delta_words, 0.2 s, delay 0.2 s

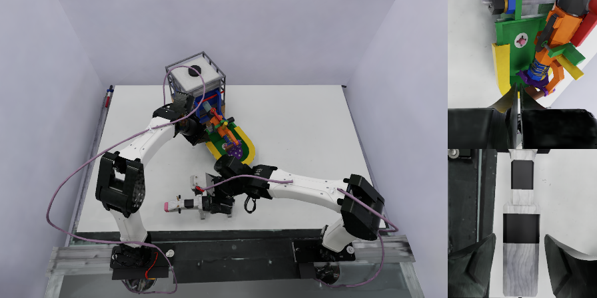R -22 858 314, -70 72 -6, -10 -1 100, 62. L -44 836 552, 36 84 41, 65 -54 53, 0. Camera 981, 2 86 52, 100 -2 0

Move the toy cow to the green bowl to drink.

R left 11 down 8 away 1 cw 1 tipleft 1 open 1 L right 0 tipaway 0
